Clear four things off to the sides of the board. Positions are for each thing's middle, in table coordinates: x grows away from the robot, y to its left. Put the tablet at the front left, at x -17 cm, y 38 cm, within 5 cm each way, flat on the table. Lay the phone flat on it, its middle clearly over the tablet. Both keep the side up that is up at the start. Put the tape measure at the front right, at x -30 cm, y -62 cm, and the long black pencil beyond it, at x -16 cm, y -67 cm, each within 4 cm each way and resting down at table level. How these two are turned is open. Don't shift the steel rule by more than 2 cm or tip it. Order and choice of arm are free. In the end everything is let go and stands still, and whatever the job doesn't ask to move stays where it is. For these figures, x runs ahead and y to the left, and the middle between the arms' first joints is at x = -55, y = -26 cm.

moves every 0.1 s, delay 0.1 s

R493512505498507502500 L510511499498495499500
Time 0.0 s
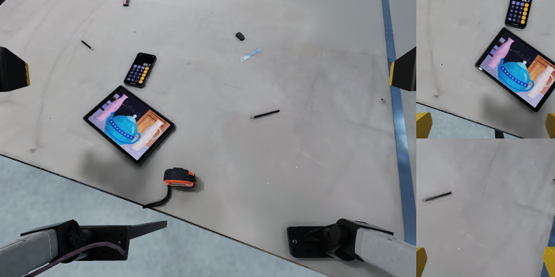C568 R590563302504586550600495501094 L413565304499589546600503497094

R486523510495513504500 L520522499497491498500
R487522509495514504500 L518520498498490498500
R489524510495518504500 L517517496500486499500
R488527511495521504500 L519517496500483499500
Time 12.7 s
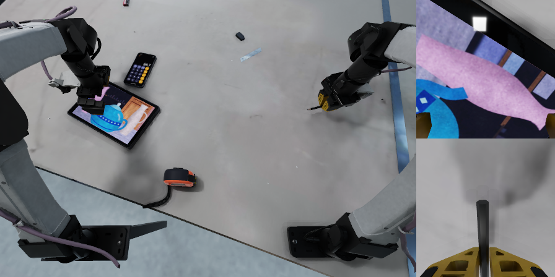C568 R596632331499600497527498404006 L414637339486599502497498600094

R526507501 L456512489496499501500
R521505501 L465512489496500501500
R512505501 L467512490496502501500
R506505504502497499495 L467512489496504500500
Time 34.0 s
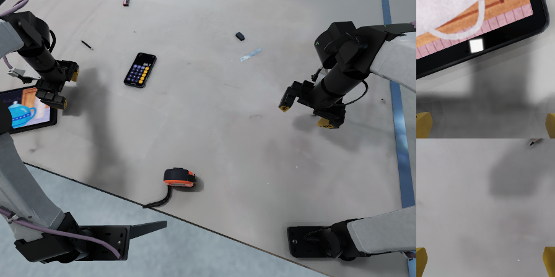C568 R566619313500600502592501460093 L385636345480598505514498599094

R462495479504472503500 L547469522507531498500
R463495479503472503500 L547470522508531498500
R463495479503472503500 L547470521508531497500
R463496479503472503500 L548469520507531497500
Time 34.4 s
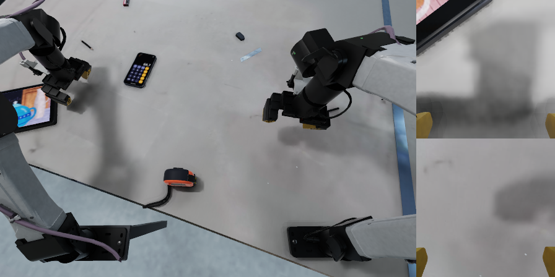C568 R554618307498600504599502488093 L391636348480598509536499593094

R463496479503472503500 L549468521508531497500
R463496478503472503500 L549468522508531497500
R463496478503472503500 L550468521508531496500
R464496478503472503500 L550468520508532496500
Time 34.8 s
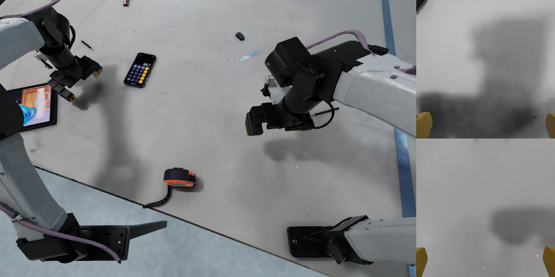C568 R542618301496600505598503518093 L397636351482598512557501582094

R464496478503473503500 L550468521508532496500
R464496478503473503500 L551468521508532496500
R464495479502473504500 L551468522508532496500
R464495480502473504500 L552467523509532496500
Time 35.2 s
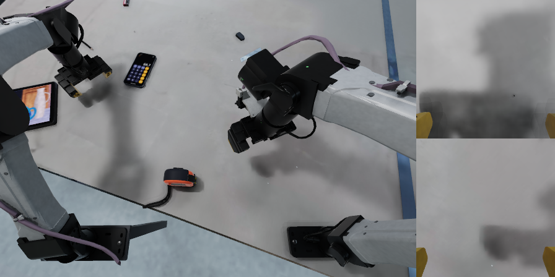C568 R531618294494600506589503545093 L403636354484598514574502567094

R462494482502472504500 L552467525509532496500
R459494483503472504500 L552468525509532495500
R459495484502472504500 L552470524508532495500
R460496483502472503500 L552475521507532495500
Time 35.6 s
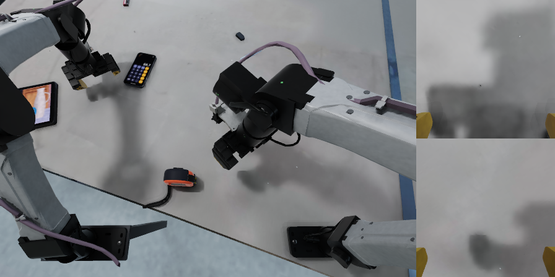C568 R521617288492599506573502568093 L409633358488597519588502548094

R460496483502472503500 L553479519506532495500
R460496482502472503500 L554484517504532496500
R460495482502472503500 L554485517503532496500
R461495482501472503500 L555485516503532495500
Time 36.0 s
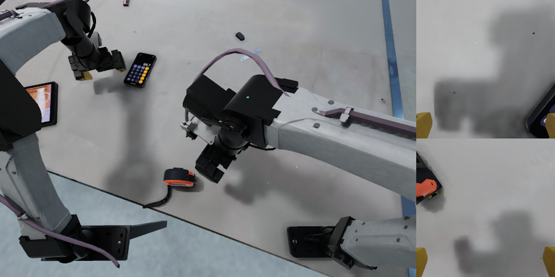C568 R509617282489599506551501586093 L415631362491597523596503527094

R462496481501471503500 L554484515503532495500
R474497486500479502500 L548483511504525494500
R476497486500481502500 L547483511504524494500
R476496487500482502500 L547483510504523494500
